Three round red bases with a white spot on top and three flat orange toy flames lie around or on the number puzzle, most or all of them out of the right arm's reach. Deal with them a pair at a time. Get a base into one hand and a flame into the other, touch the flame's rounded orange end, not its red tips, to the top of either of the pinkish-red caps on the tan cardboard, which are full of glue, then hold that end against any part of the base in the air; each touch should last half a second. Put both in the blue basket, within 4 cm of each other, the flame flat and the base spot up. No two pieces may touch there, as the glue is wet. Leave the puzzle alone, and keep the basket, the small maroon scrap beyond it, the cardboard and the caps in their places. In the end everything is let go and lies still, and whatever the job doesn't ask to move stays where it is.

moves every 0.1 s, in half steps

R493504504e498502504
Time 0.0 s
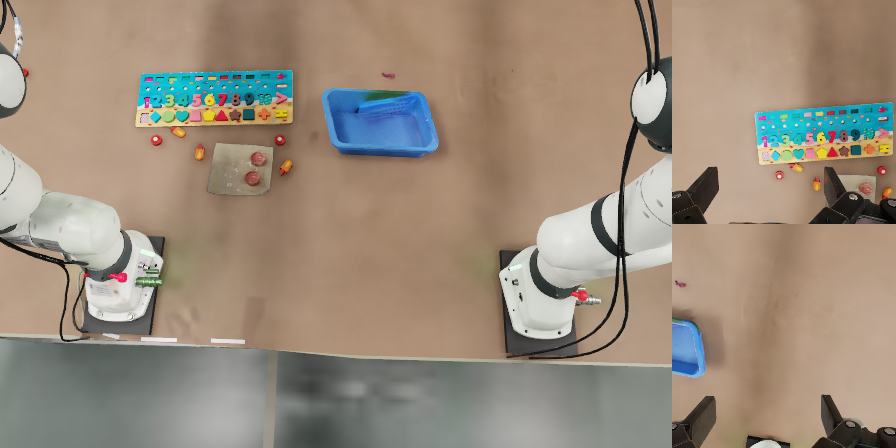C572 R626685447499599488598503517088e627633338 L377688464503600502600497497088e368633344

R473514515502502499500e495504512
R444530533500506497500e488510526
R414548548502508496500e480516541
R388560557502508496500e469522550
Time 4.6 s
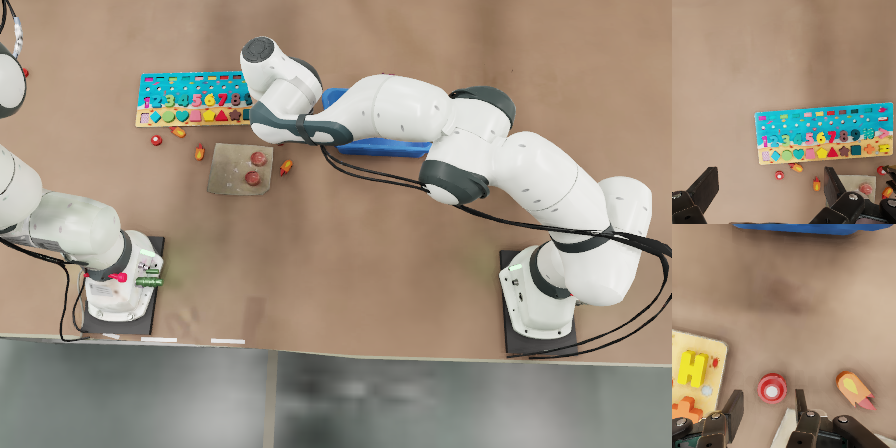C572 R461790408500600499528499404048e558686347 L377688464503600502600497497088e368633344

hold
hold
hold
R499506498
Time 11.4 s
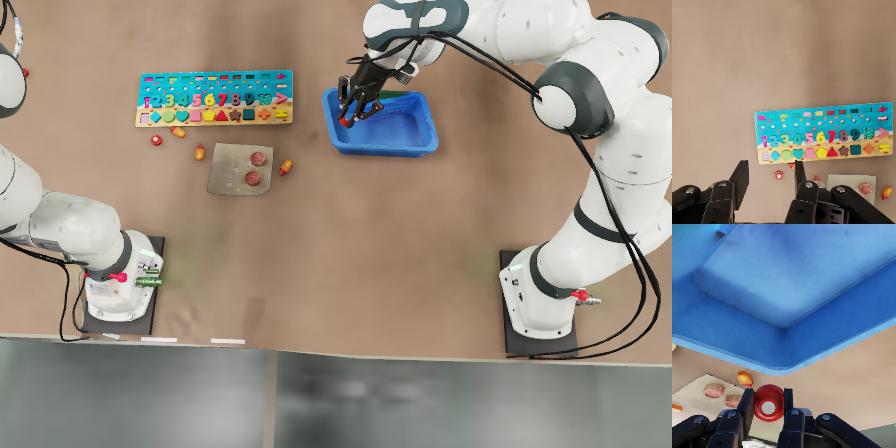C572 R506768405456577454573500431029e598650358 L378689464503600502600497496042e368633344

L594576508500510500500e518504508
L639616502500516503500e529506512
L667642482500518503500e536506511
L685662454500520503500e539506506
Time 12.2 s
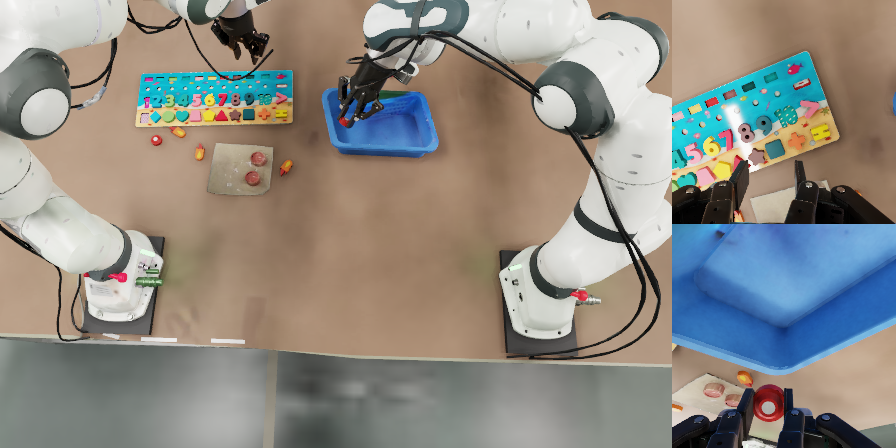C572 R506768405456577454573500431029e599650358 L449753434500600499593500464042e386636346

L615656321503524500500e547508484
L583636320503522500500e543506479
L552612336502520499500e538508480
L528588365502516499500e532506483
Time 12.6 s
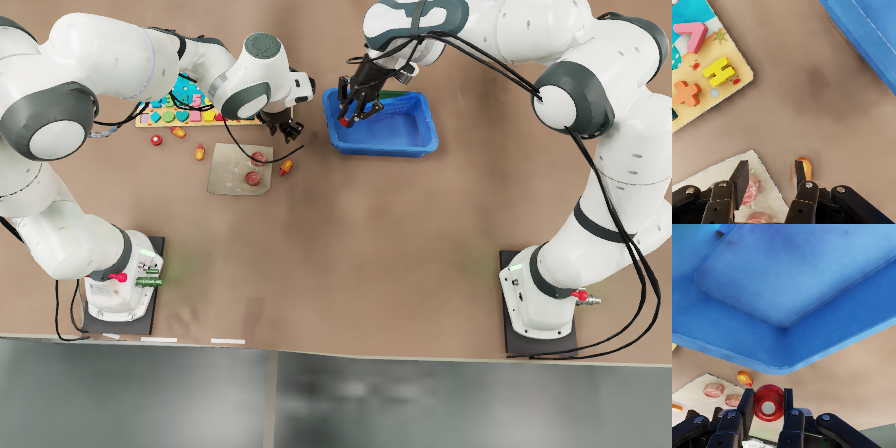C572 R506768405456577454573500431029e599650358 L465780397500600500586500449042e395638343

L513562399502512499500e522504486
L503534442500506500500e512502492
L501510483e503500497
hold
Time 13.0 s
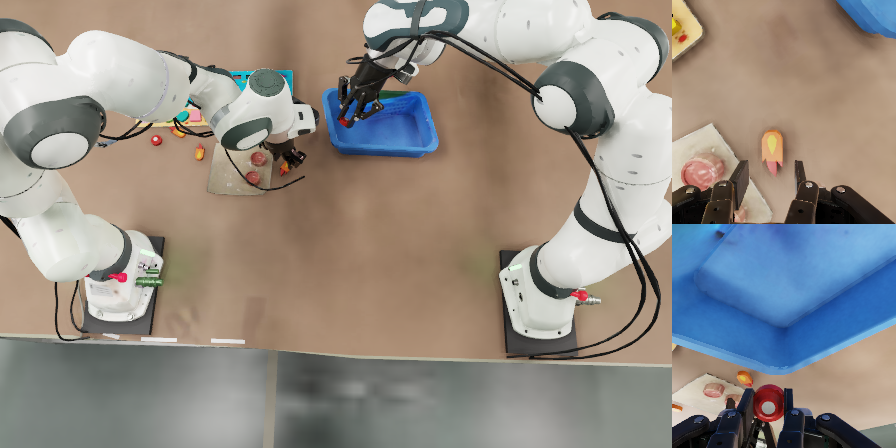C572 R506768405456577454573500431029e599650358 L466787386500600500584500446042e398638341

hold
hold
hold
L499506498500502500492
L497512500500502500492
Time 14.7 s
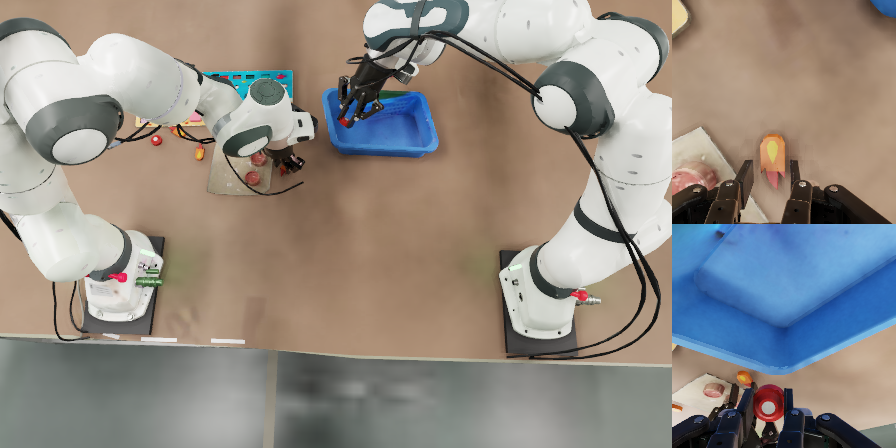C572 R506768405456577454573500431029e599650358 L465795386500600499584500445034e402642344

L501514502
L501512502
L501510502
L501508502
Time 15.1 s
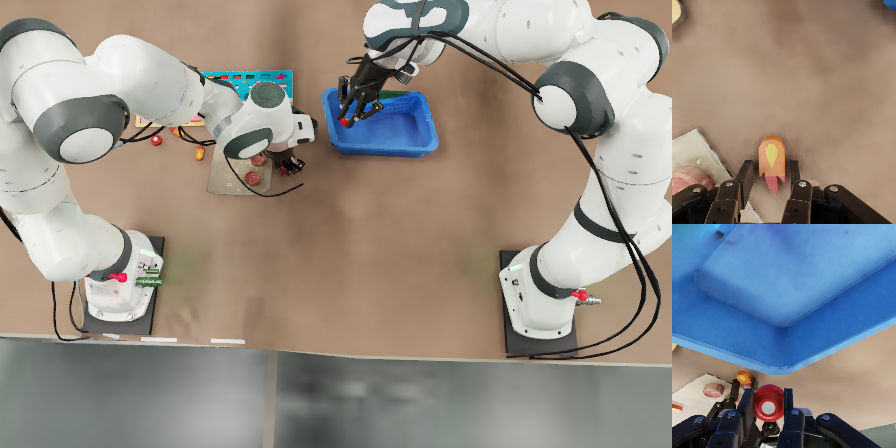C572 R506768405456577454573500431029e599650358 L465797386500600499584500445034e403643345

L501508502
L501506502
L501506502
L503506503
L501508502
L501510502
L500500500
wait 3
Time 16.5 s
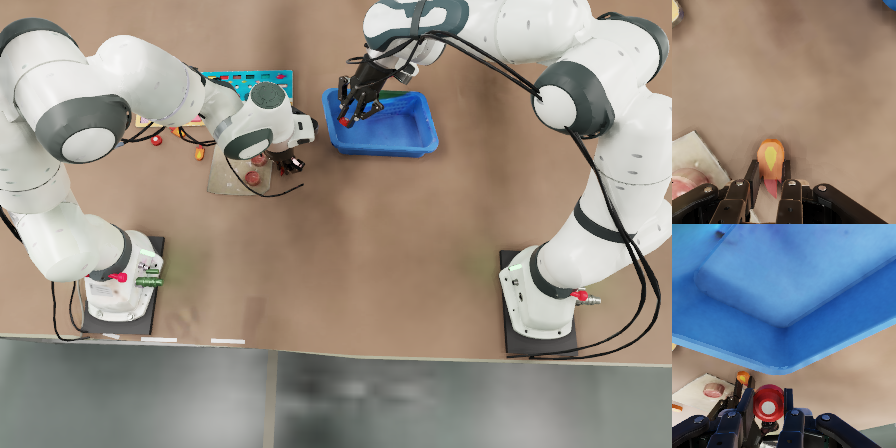C572 R506768405457577454573500431029e599650358 L465797386500600499584500445021e403643345

L499498498500500500479
L500498500500500500479
L500482500
L500468500
L489446494491504511490
L480434489481510521490
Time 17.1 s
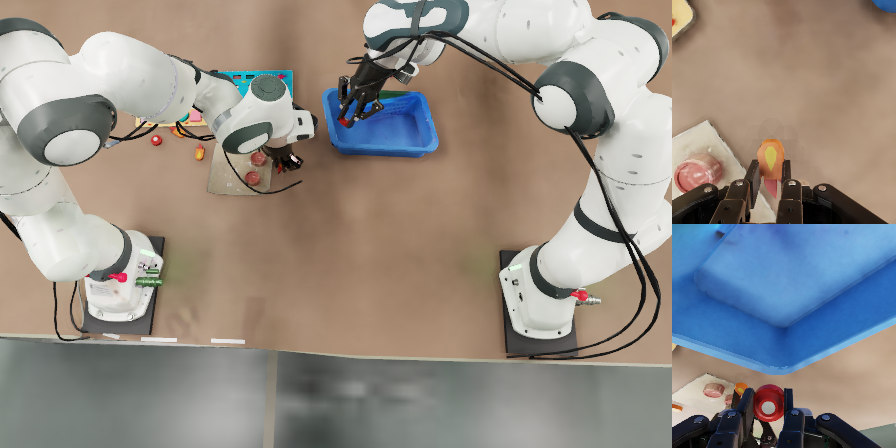C572 R506768405457577454573500431029e599650358 L463790385495600496582502443021e400640342

L488450495482508519490
L482458489489504509490
L463466476492504507490
L457452474492504507490
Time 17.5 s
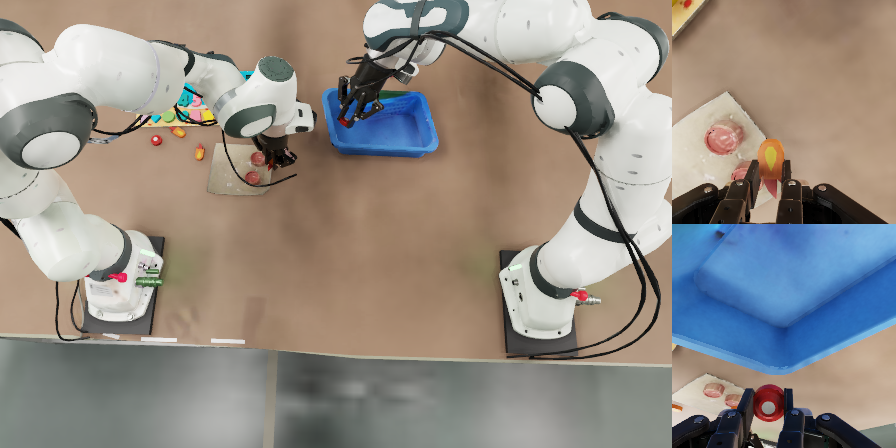C572 R506768405457577454573500431029e599650358 L458780382486598489580505440021e394637340

L475462487494502502490
L482478489
L481486487
L481474487
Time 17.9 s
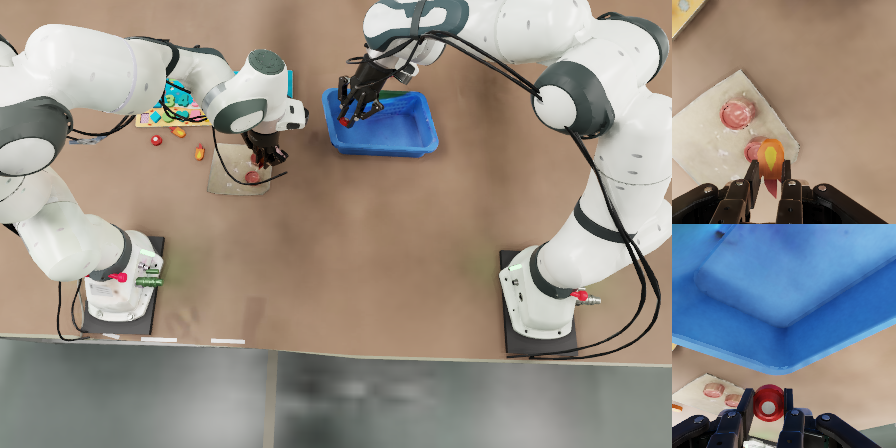C572 R506768405457577454573500431029e599650358 L453775380485598487580504440021e389634336

L484476490
L488486492
L492490494
L492488494
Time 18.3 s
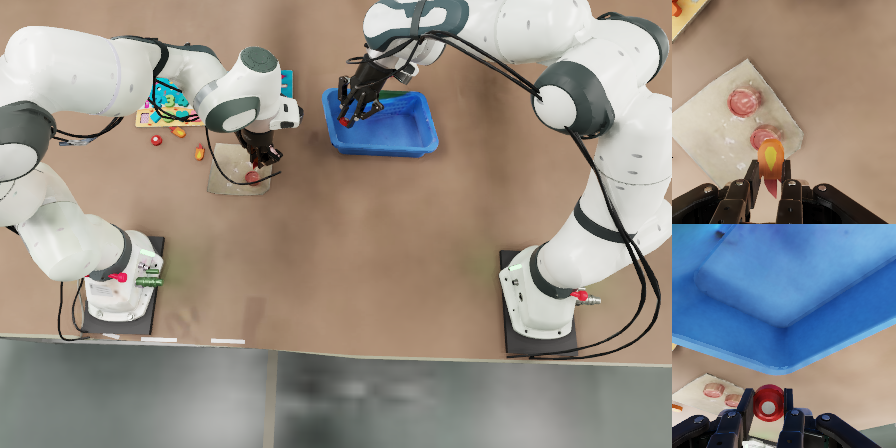C572 R506768405457577454573500431029e599650358 L451772379485598487580504440021e385632333

L492488494
L489490494
L492490494
L496494495
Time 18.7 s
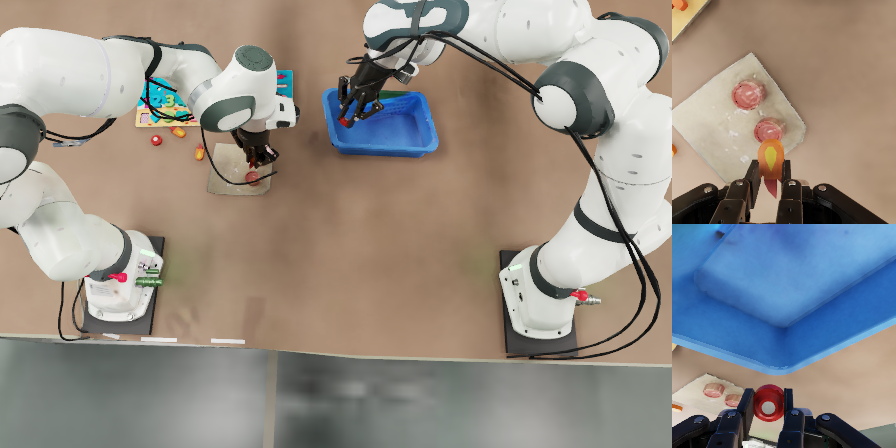C572 R506768405457577454573500431029e599650358 L449770378485598487580504440021e382632331

L500498497
hold
hold
hold
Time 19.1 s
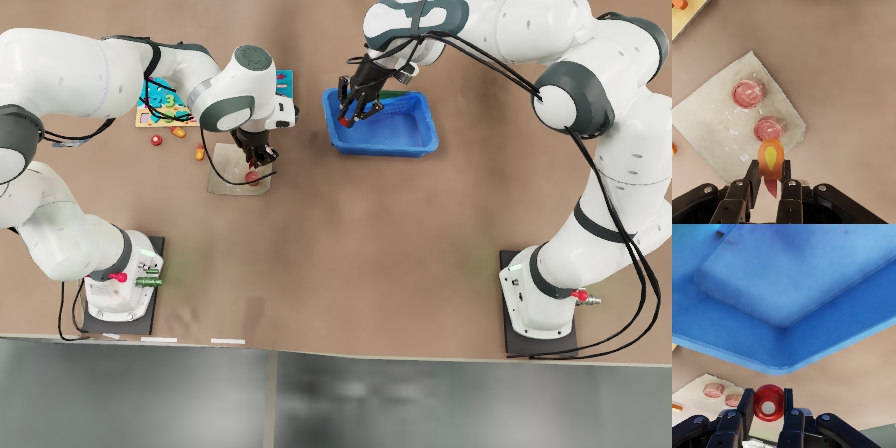C572 R506768405457577454573500431029e599650358 L449770378485598487580504439021e382631331

hold
hold
hold
L492520497491504508490e523508517
L470566486473512521490e568528555
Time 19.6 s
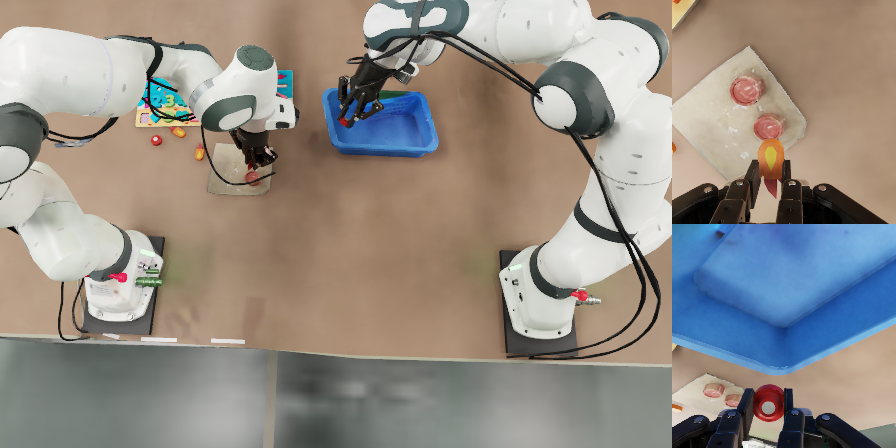C572 R506768405457577454573500431029e599650358 L447773377481597482578504437021e385633334

L455602478457518529490e604552587
L467588483461514523490e589554579
L490530495484504509490e534526534
L502486499
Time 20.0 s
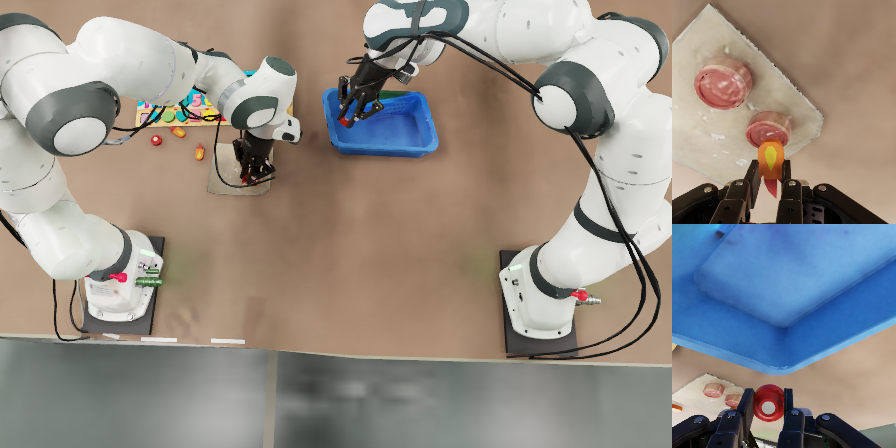C572 R506768405457577454573500431029e599650358 L441788374467588465572500431021e400641346

L498484494
L495502497
L500504500
hold
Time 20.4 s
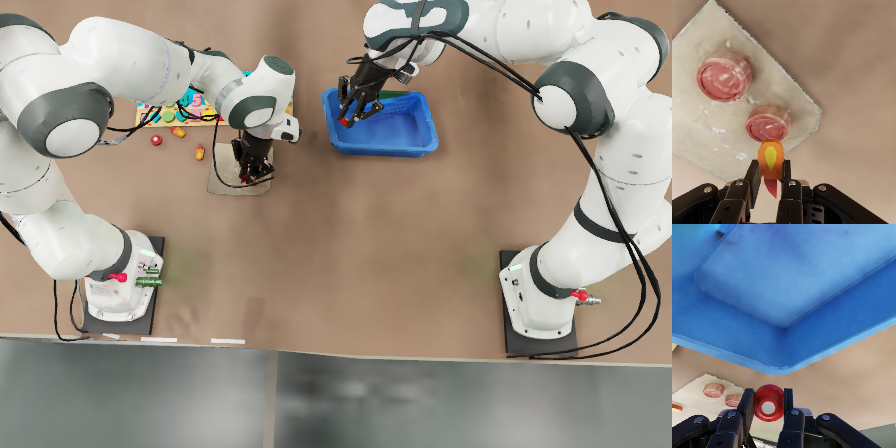C572 R506768405457577454573500431029e599650358 L441786374467588466573500431021e398640345

hold
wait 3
L497504503
L494510505
L492514507
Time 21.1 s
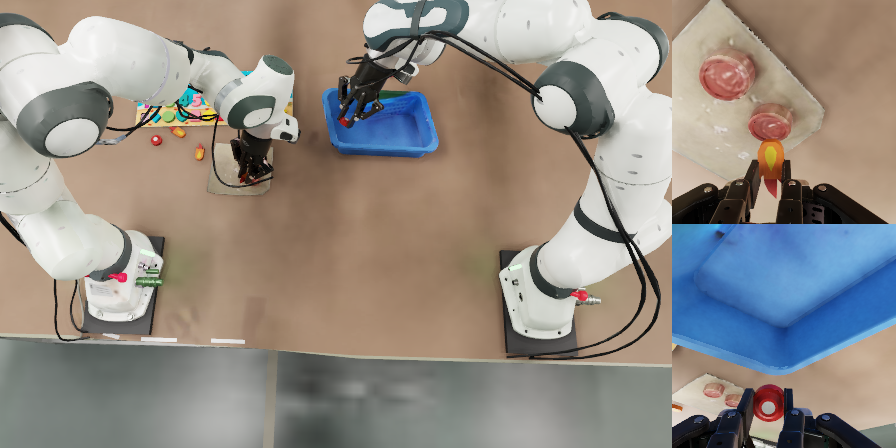C572 R506768405457577454573500431029e599650358 L440786374467588466573500431021e398640345

L497512505
L500510503
L501508502
L501510502
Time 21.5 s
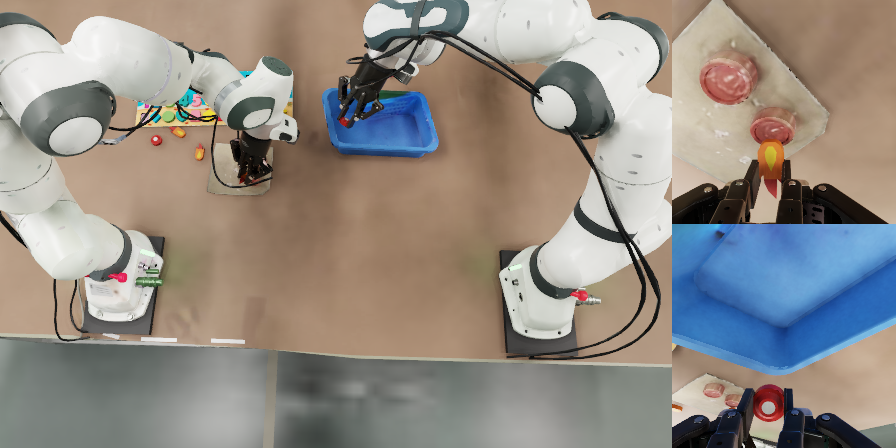C572 R506768405457577454573500431029e599650358 L440788374467588466573500431021e399641346

L501510502
L501510502
L501510502
L501510502
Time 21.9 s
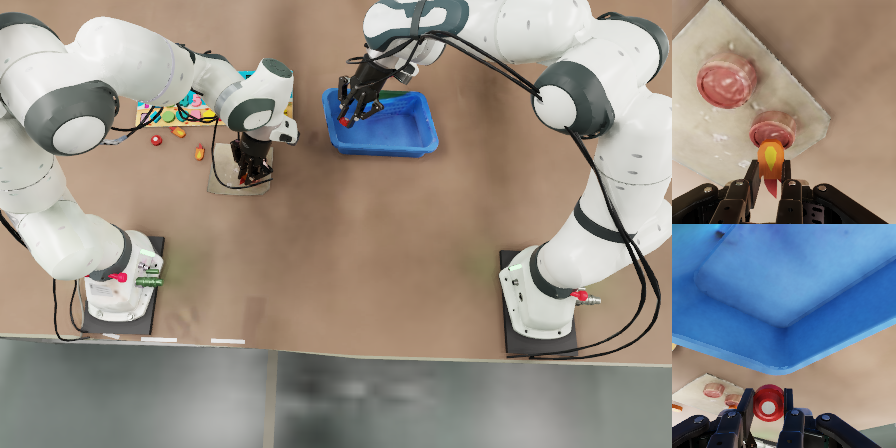C572 R506768405457577454573500431029e599650358 L440789374467588466573500431021e399641347

L503510503
L503512503
L503514503
L500500500
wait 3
L500504500
L500506500
L500504500
L500504500
L500504500
L500504500
L500504500
L500504500
L500504500
L500504500
L522474507505500496490
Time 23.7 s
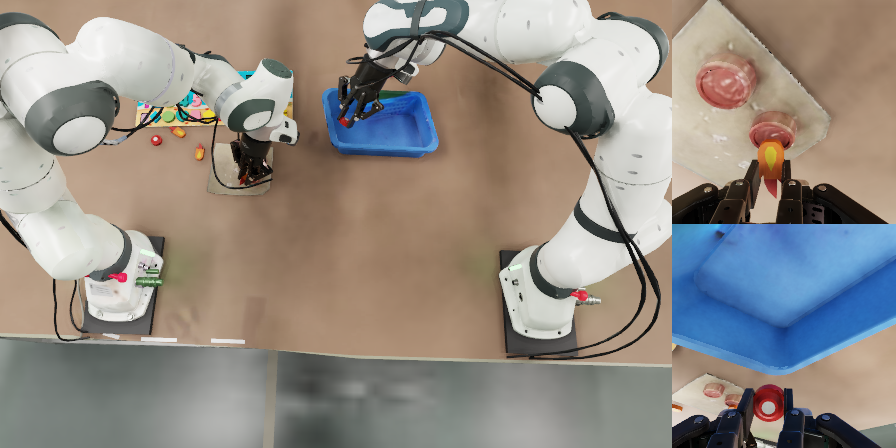C572 R506768405457577454573500431029e599650358 L440789375468588466572500431021e399641346

L547444515511500491490
L569424519515498487490
L571432518517498486490
L564456519517500486490
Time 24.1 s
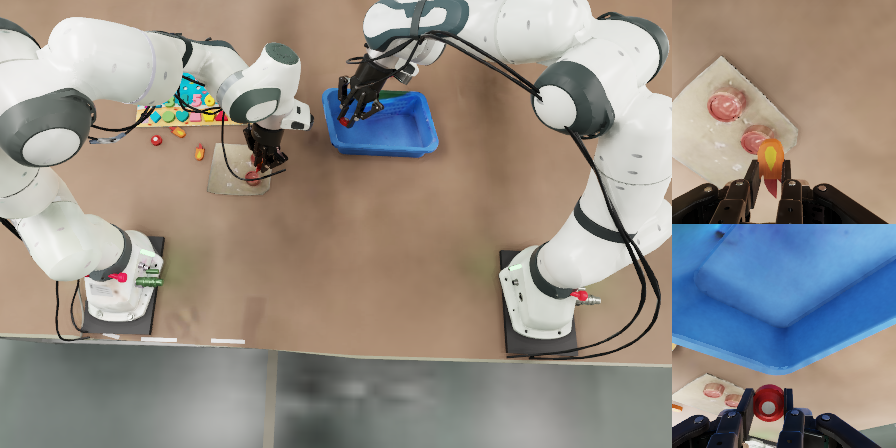C572 R506768405457577454573500431029e599650358 L454776379477595476573500431021e394637340

L557464517518500484490
L550466515517500483490
L544468515517500483490
L544476515518498484490
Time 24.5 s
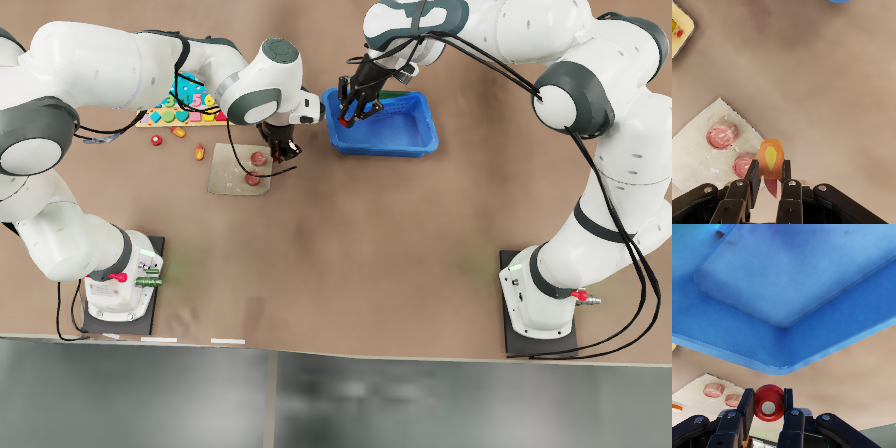C572 R506768405457577454573500431029e599650358 L465770382490599489573500431021e391635337

L547480515518498484490
L549486513518500484490
L548494516518500484490
L551498516518500484490
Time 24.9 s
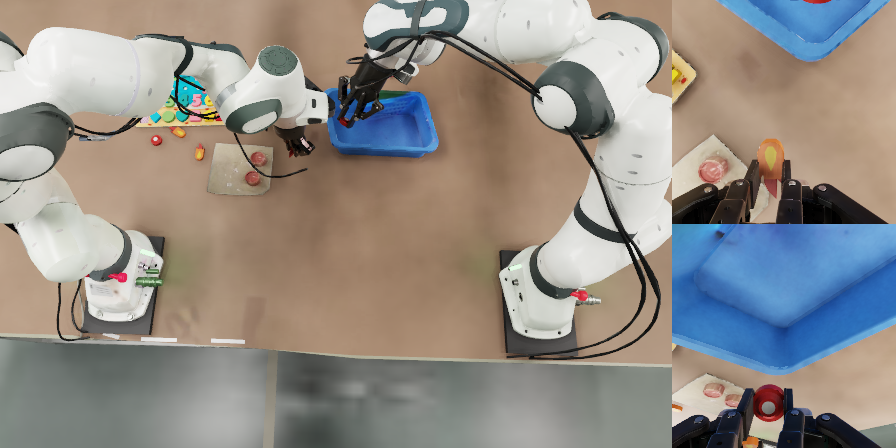C572 R506768405457577454573500431029e599650358 L476767386502600502573500431021e391634335

L553500515518498484490
L553500518518498484490
L553500518520500483490
L529500512511500491490
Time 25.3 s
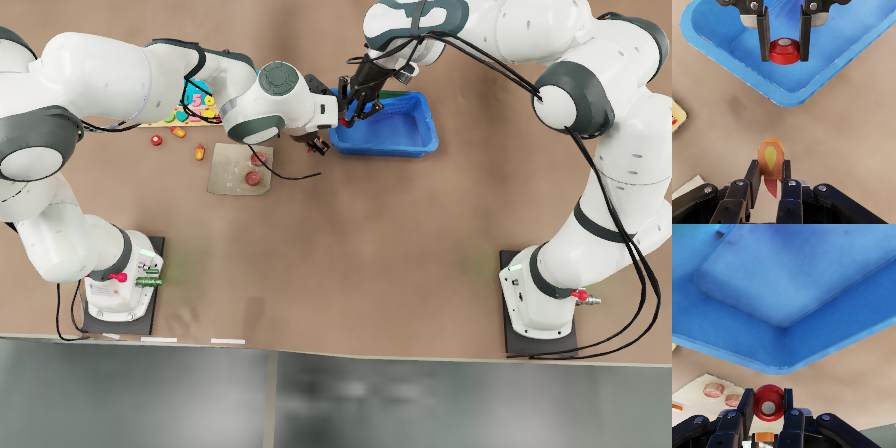C572 R506768405457577454573500431029e599650358 L487768389514598514573500431021e394636336

L523502512
L527498516
L537498518
L519500507
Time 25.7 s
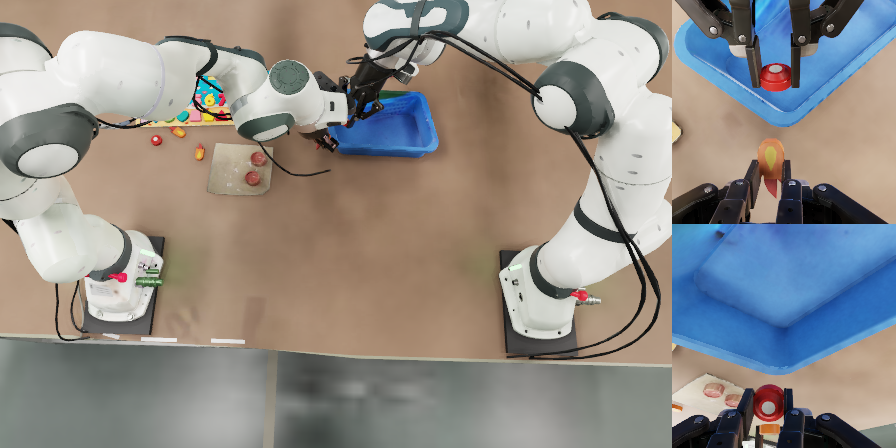C572 R506768405457577454573500431029e599650358 L492768391514598515573500431021e397637338

L512498508
L509496511
L513498515
L512500514
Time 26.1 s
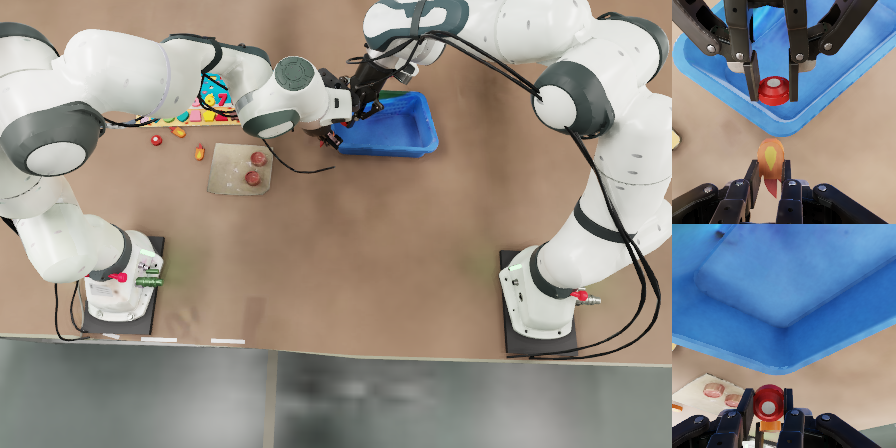C572 R506768405457577454573500431029e599650358 L494768393514598515573500431021e399638339

L512498511
L511496509
L509498511
L507500508
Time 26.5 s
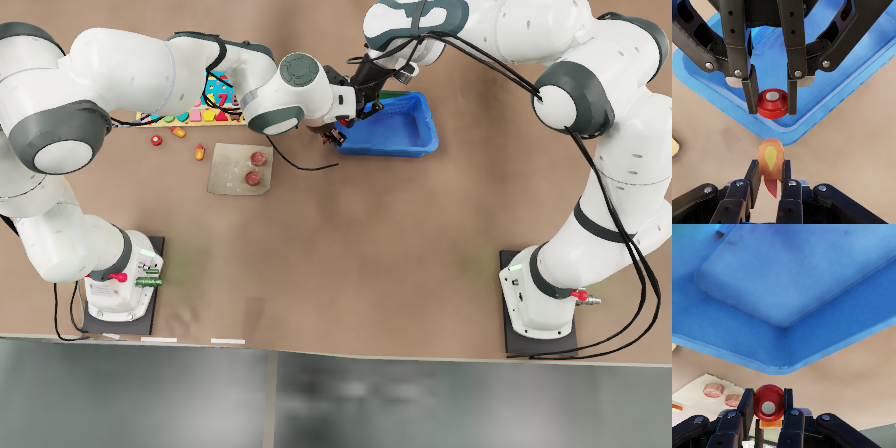C572 R506768405457577454573500431029e599650358 L496768395514598515573500431021e400639340

L503500503
hold
hold
hold
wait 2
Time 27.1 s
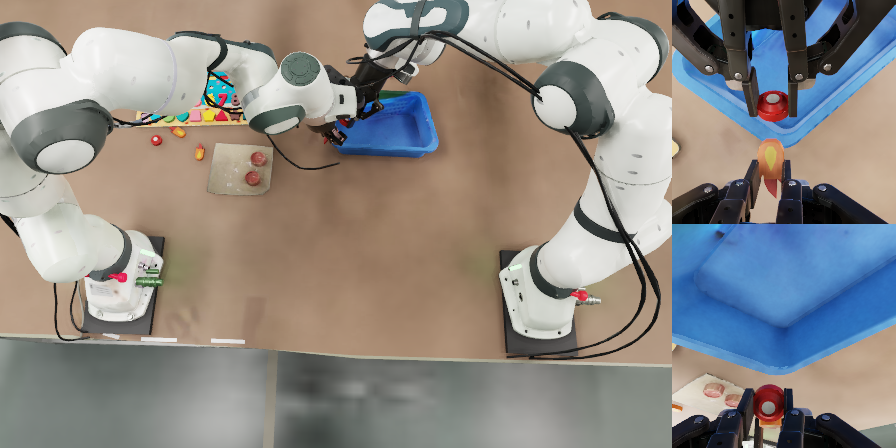C572 R506768405457577454573500431029e599650358 L496768395514598515573500431021e401640340

hold
hold
hold
L504496505
L509496508
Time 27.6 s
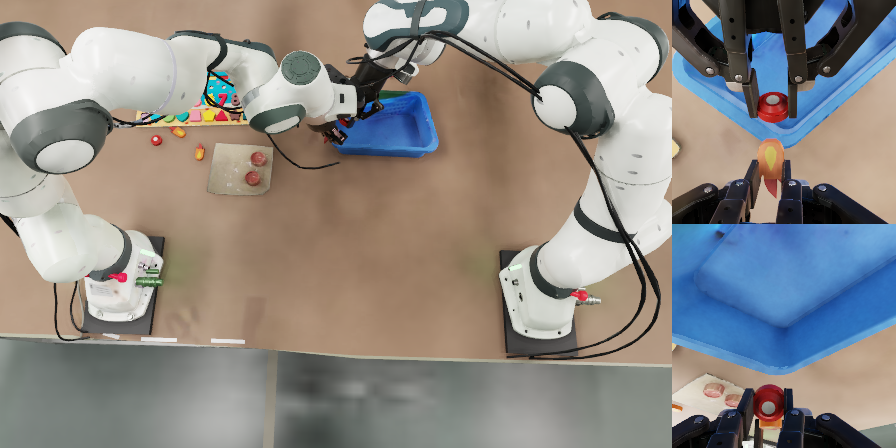C572 R506768405457577454573500431029e599650358 L497767396514598515573500431021e401640340

L512496511
L509502508
L508504506
L507502505
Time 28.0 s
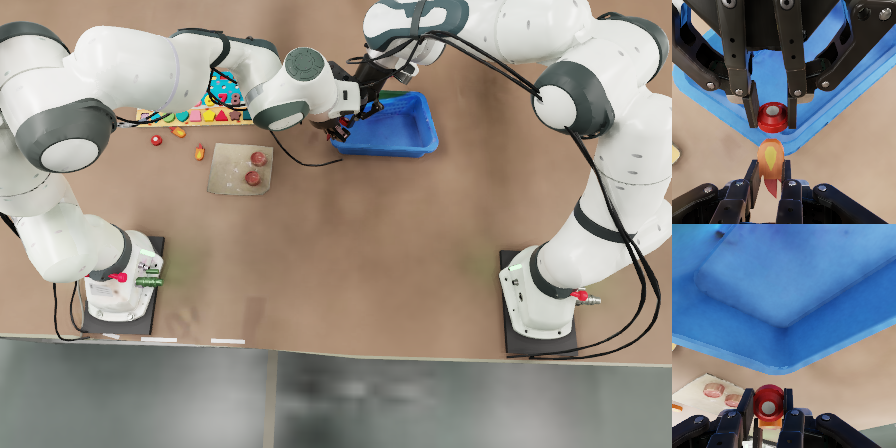C572 R506768405457577454573500431029e599650358 L498767397514598515573500431021e402640341

L508502506
L505502506
L507502508
L507502508
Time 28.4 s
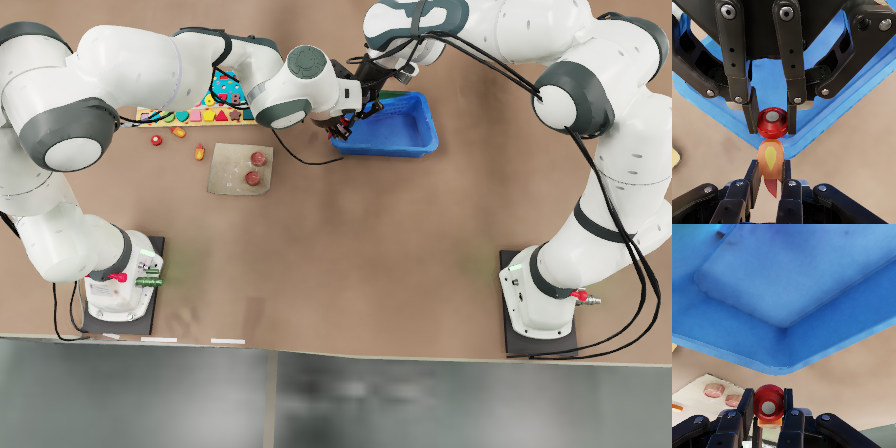C572 R506768405456577454573500431029e599650358 L499767398513598515573500431021e402641341

L509502508
L509502508
R497500497 L511500509
R496500495 L500500500
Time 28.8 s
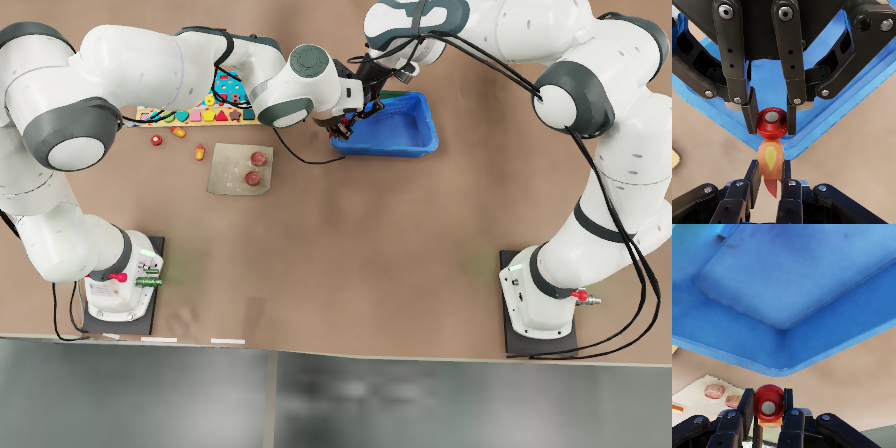C572 R506768406457577454573500431029e599650358 L500767398513598514573500431021e403641342

R496498495 L500500500500500500490
R496498495
L504498505
L505500506
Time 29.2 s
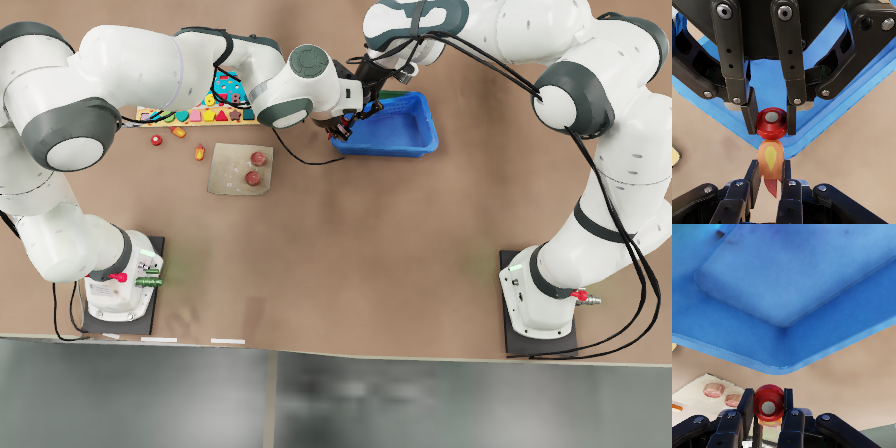C572 R506768405457577454573500431029e599650358 L499767398513598514573500431021e403641342

L505500506
L505500506
L504500505
L504500505
L504500505
L504500505
L504500505
L504500505
L504500505
R516500515 L500500500
R533500532 L496500495
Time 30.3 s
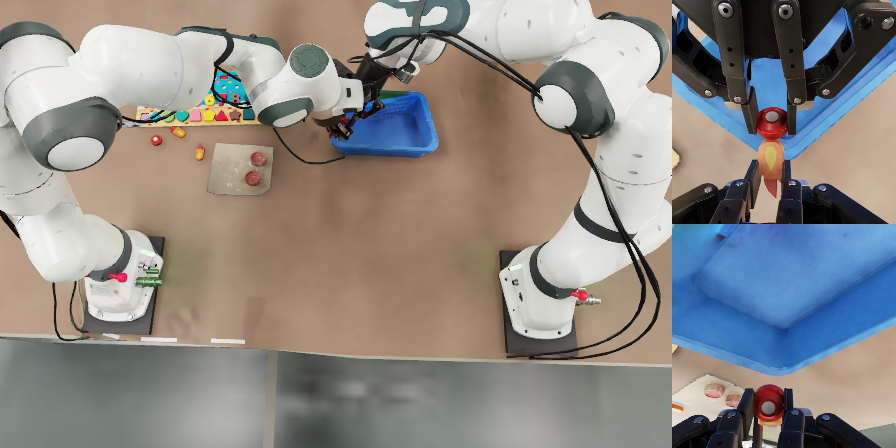C572 R507768407456577454573500431029e599650358 L500767398513598514573500431021e403642342

R547502549 L515506503501510502490
R546502550 L536510511500520503490
R539504548 L554514522498524504490
R539502548 L551518522500524506490
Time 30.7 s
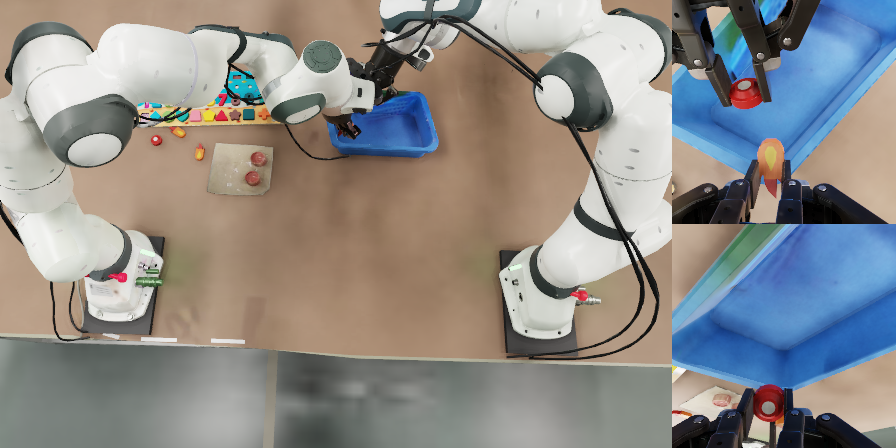C572 R516768416456577454572500431029e602651361 L507769401513598513562502422021e408646346

R543502550 L550514521500524506490
R542502548 L550512518500524506490
R539502548 L549514523500522506490
R539504551 L549514523500522503490
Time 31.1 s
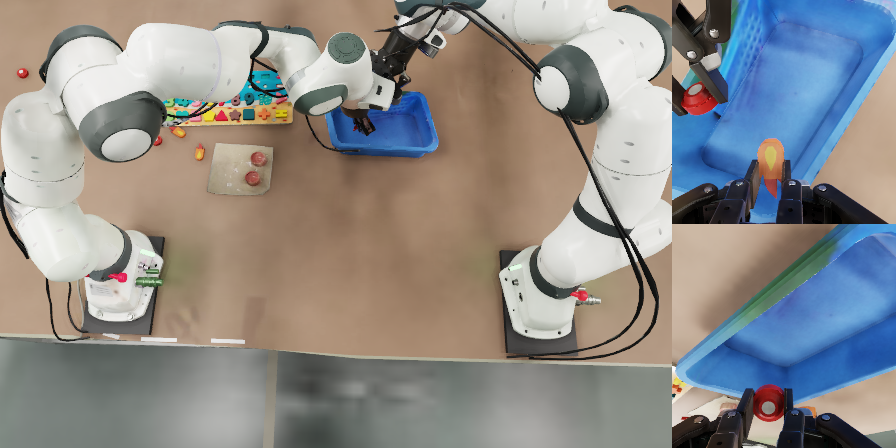C572 R524768426456577454572500431029e603654365 L518771406513599510547503412021e415653351

R540504553503494497490 L548514519501524504490
R542504551506488495490 L548512519500524506490
R538502550509486492490 L550514521500524506490
R539502551510484494490 L551516522500524506490
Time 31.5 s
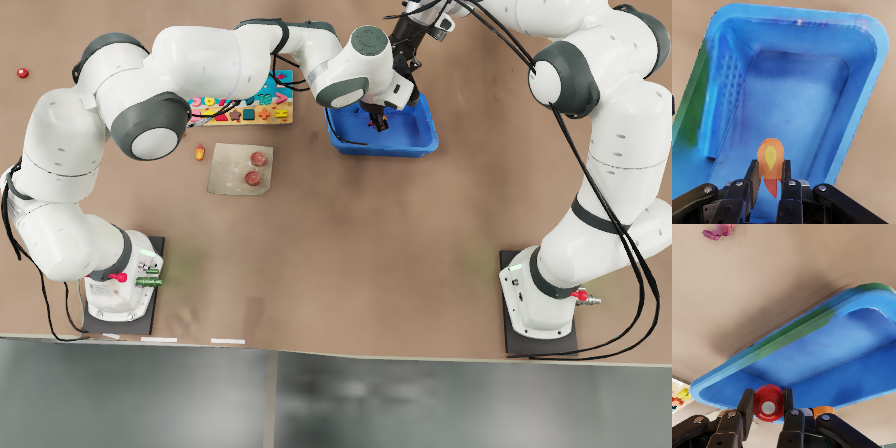C572 R532768436462580454578501437029e604658369 L528774410512599508530504405021e421663356

R542504551510484494490 L548522522501522504490
R543504553509484492490 L548522519501522504490
R540502553511484491490 L544528517500524506490
R539502551512484492490 L541532517500524506490
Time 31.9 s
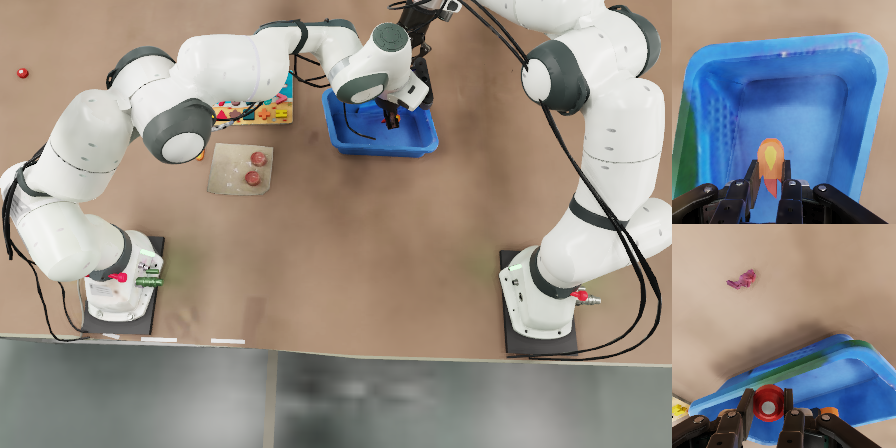C572 R539768446471585457585502447029e604663373 L538779414511599506513505401021e428676360

R542504551510484494490 L536542517501524504490
R543504550510484494490 L529548512501524504490
R541502554509484492490 L522552507501518504490
R542502551511484491490 L522550507500512503490
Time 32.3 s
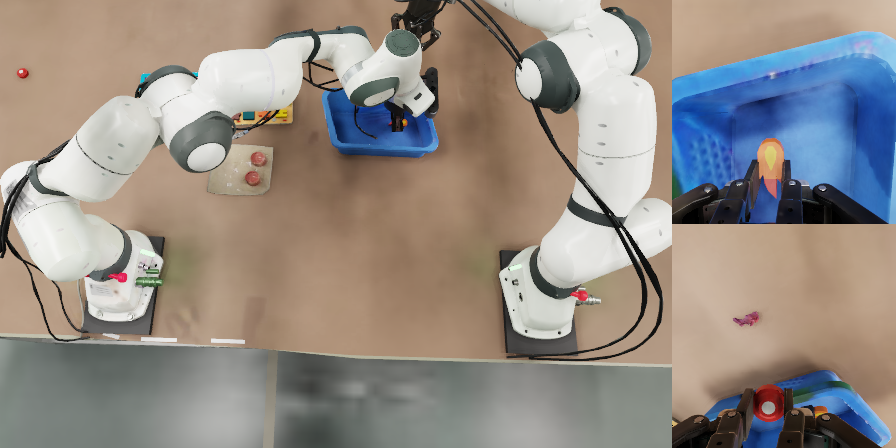C572 R547768456480589460590502457029e604668377 L543789416510599505498505400021e433690362

R540502553512484492490 L514540504500506503490
R542502551512486492490 L504530502
R534502539509486492490 L499516498
R526502530509484492490 L499512498
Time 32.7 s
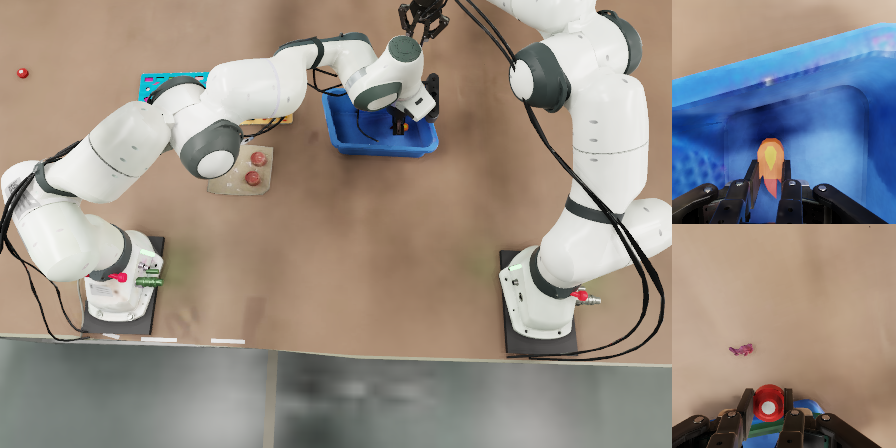C572 R554768464488593465594500467029e603672379 L544795417509600504496504400021e434697362

R517504522506490495490 L499512498503502500514
R516500518 L500510500503502500511
R516502515 L499504498501500502511
R515502514
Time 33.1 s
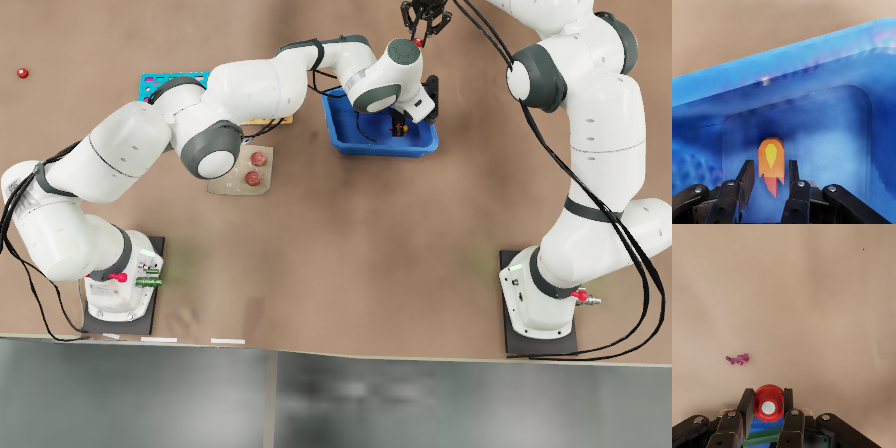C572 R556768467490594466595500470029e603674380 L544796417509599504496505400032e434697362

R509502511 L499486498
R508502509 L500474497
R508502506 L499448498
R507502505 L496432498
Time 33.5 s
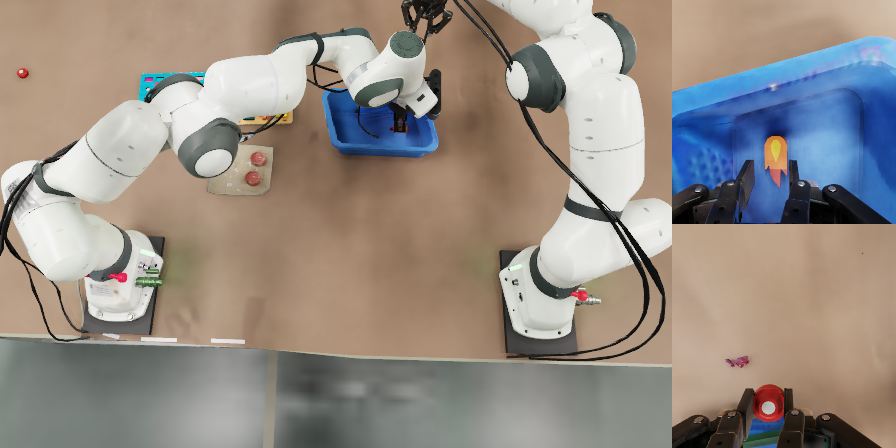C572 R556769468490594466595500470029e603676381 L545788417509599505496506400032e434694362

R507500505 L496444495
R507500505 L488448495498486501516
R507502505 L482448494497474500516
R504502502 L479444497498476501513
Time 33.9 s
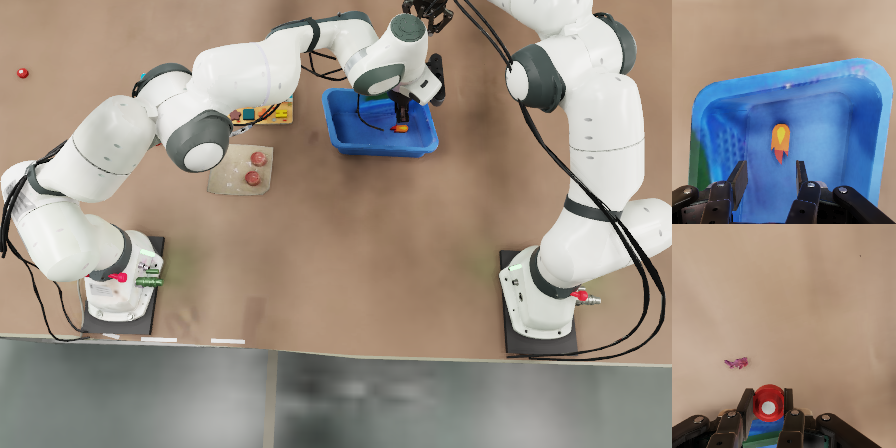C572 R557769468490594466595499470029e603676381 L543776417509599505507505400046e432686361

L475454495500482503500
L474476494500486503500
L475482495498490501500
L479478497498492501500
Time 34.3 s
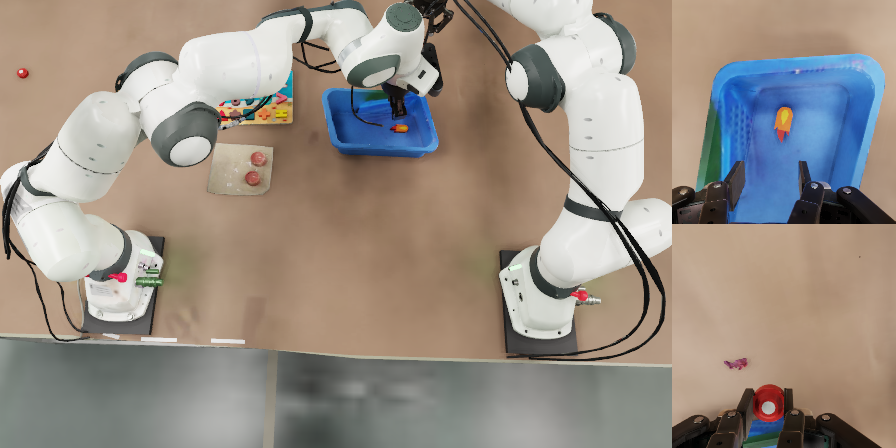C572 R557769468490594467595499470029e603676381 L538769417507600505517504401048e429678360

L483482499498492501500
L486488496498492501500
L489490496
L487490498500496500500
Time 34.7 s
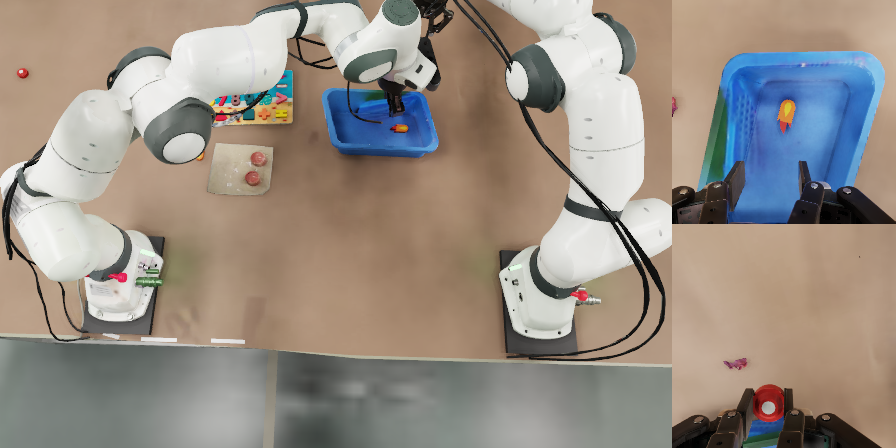C572 R557769468490594467595499470029e603676381 L536766417507600505521503402048e427674359

L489490496500494500500
L489490496500494500500
L493494498
L496498498
